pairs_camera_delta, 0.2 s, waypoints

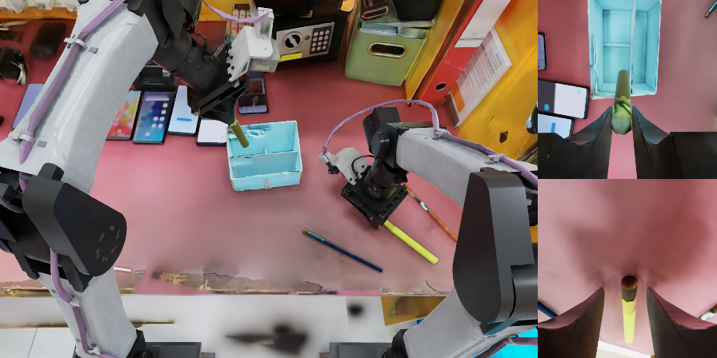R 233 81 692, 0 47 88, 69 -64 34, 39. L -67 -114 565, 58 29 76, 14 88 -45, 17. Camera 667, 0 -46 -89

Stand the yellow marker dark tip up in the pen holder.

R: position x=+0 y=+3 z=+8 rotation rx=+0.1 ry=+0.2 rz=+0.2 grip=-1 | L: position x=-1 y=+16 z=+29 rotation rx=-1.0 ry=+0.6 rz=+1.0 grip=-17
